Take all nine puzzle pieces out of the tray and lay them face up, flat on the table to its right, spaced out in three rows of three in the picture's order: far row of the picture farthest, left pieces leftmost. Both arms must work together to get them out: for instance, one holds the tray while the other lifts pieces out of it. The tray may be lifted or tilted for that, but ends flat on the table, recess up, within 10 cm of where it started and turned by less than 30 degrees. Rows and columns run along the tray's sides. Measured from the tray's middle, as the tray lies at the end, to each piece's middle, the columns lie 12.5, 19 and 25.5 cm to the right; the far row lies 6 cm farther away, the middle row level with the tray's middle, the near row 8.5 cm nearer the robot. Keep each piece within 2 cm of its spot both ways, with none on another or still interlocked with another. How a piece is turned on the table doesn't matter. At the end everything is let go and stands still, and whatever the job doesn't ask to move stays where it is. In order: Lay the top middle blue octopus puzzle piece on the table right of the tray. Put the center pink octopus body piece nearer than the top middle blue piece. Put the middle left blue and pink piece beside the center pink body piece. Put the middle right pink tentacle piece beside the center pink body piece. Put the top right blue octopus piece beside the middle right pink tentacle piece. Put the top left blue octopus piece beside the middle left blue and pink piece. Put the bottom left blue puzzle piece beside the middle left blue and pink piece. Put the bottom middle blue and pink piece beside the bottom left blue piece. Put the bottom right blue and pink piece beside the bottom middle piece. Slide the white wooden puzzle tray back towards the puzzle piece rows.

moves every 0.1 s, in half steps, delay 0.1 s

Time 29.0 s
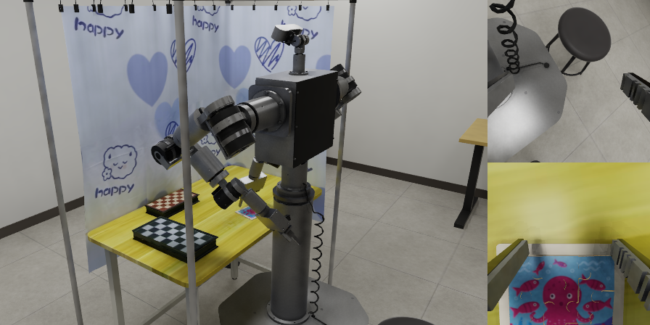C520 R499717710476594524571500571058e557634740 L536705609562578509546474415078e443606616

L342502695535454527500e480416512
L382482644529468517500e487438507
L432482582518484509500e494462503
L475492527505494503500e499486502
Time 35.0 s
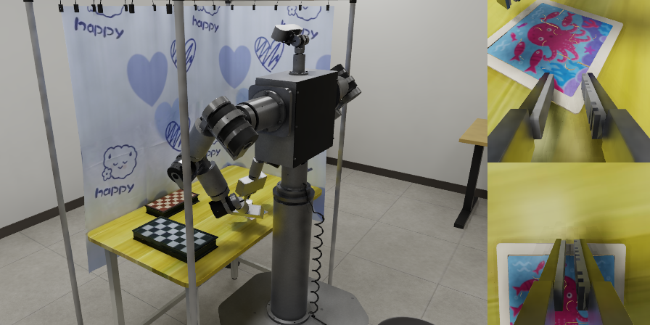C520 R499717710476594524571500571006e557634740 L508720685523561576596500472020e454624614

hold
R498508495
R497518489499498502500
R496516491
R495512497
R494508499
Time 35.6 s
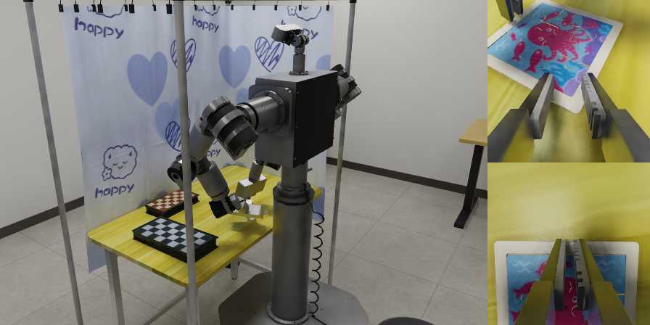C520 R499720709475594523571501571006e558635738 L508720685523561576596500472020e454624614

R496506498
R499506497
R500504500
hold
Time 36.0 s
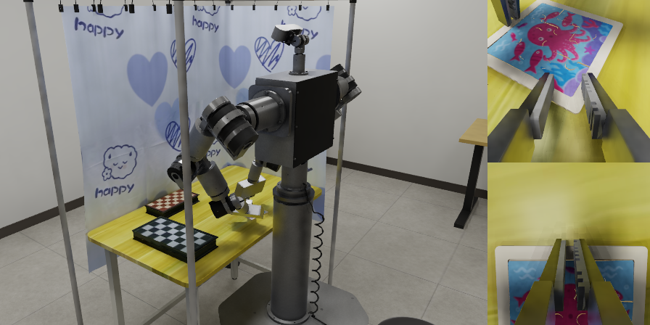C520 R498721708475594524571501570006e557635737 L508720685523561576596500472020e454624614

hold
R502502496
R505502496
R505500496
R505500494
R505502494
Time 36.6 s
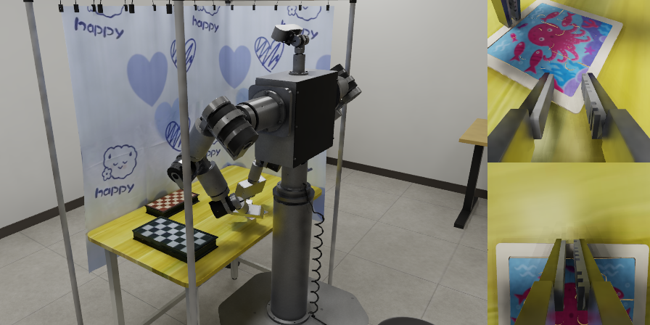C520 R498721708475594524570501571006e558635737 L508720685523561576596500471020e454624614

R505502496
R504500497
hold
R504500497
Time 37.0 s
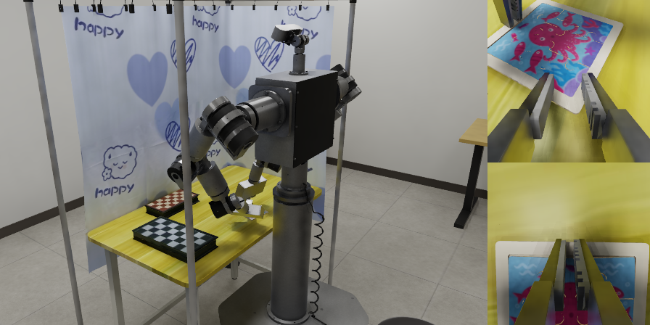C520 R498721708475594524571501571006e558635737 L508720685523561576596500471020e454624614

R504496497
R501494498
R501494498
R503492499
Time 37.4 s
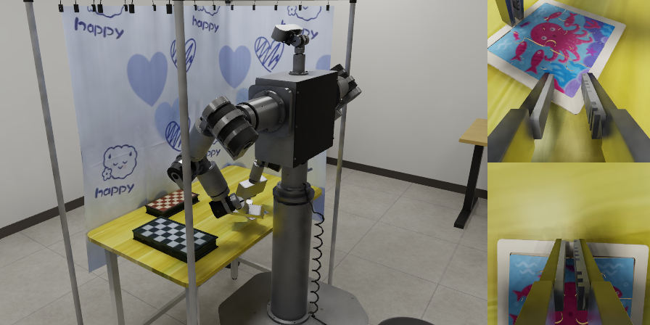C520 R499720708475594524570500571006e558635737 L508720685523561576596500471020e454624614

R503492499
R501492498
R502492496
R504496500
